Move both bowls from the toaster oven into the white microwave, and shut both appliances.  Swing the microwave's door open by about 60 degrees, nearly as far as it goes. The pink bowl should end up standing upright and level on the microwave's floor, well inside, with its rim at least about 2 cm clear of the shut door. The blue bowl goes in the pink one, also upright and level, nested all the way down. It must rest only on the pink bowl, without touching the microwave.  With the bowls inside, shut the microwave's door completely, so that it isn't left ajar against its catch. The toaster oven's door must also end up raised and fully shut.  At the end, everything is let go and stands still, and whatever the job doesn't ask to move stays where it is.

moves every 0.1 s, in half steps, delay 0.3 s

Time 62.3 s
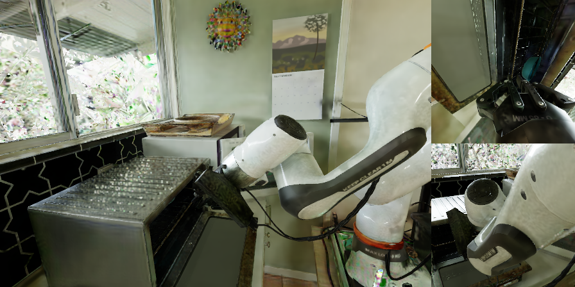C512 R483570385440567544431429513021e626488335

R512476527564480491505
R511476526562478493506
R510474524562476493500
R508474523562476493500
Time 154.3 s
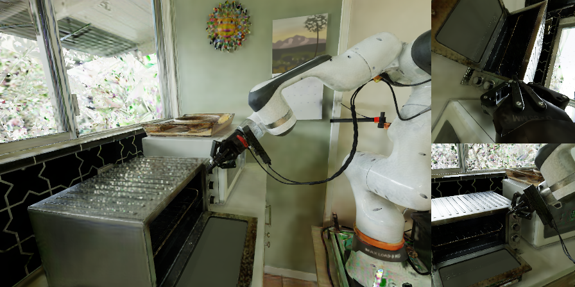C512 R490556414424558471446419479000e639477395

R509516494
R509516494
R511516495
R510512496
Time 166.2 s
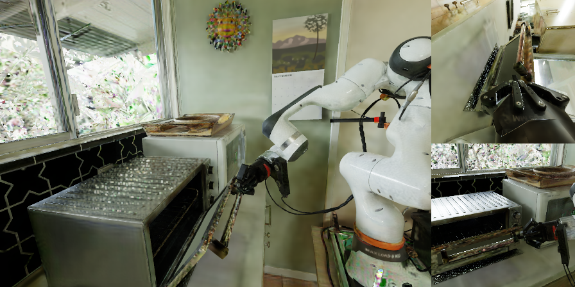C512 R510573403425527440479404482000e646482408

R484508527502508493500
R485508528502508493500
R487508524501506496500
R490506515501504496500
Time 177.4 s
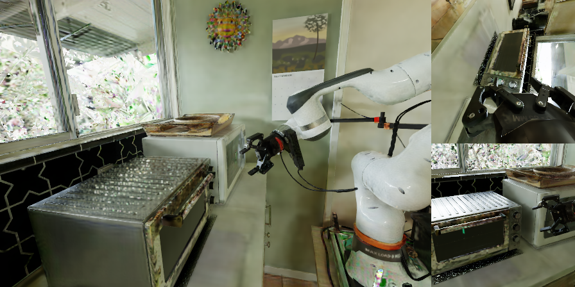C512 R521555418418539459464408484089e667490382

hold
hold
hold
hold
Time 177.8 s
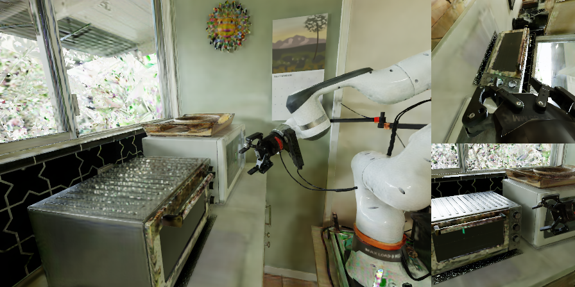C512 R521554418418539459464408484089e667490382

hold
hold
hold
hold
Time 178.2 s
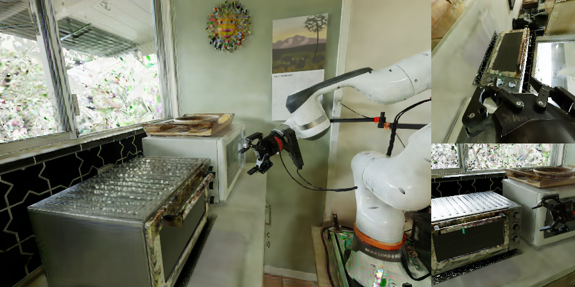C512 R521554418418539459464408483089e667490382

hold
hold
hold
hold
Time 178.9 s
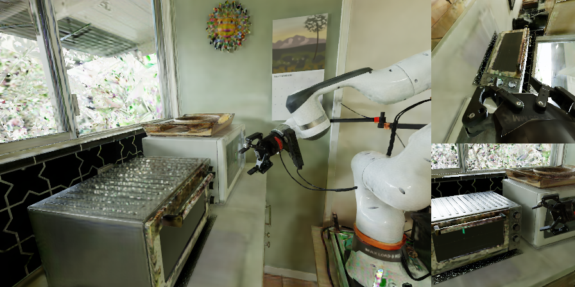C512 R521554418418539459464408483089e667490382

done
